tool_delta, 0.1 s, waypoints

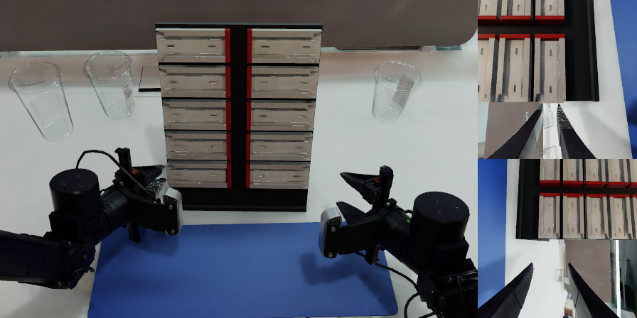R 166 604 439, -48 29 83, 0 -94 33, 51. L -139 631 495, 51 30 80, -2 94 -34, 24. Camera 708, 0 77 64, 100 1 0

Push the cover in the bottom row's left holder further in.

R500500500500500501501 L504501503500500499499
